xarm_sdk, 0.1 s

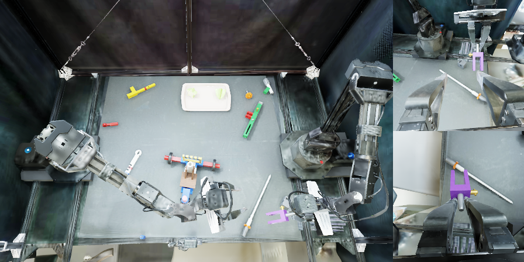R -240 -321 159, -10 53 -84, 100 7 -7, 10. L -202 -150 225, 17 -93 -32, -98 -18 1, 49. Camera -319 -5 974, 41 -2 -91, -2 -100 2
right.set_servo_cartesian([-240.2, -321.0, 158.7, -175.3, -32.6, 91.5])
right.set_gripper_position(135)
left.set_servo_cartesian([-202.0, -149.6, 224.6, 178.8, -71.4, -78.6])
left.set_gripper_position(688)

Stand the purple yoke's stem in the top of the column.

right.set_servo_cartesian([-231.5, -311.7, 157.7, -177.0, -40.3, 94.0])
right.set_gripper_position(0)
left.set_gripper_position(682)
